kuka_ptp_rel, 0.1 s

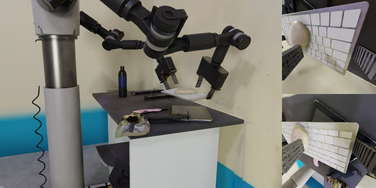R joints -46 59 67 -59 66 97 0, 612 -385 120, -3 46 -89, 5 -88 -46, 80. L joints -144 -105 -36 42 -51 -59 -47, 568 -159 115, 17 -53 -83, -4 84 -54, 80. Camera -29 -1262 301, 35 92 -18, 94 -35 0

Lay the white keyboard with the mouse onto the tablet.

R: PTP_REL {A1 -0.14, A2 -0.09, A3 0.19, A4 0.46, A5 -0.13, A6 -0.61, A7 -0.28}
R: GRIP(79.6)
L: PTP_REL {A1 -0.20, A2 -0.98, A3 -0.79, A4 -2.48, A5 -0.10, A6 0.92, A7 1.61}
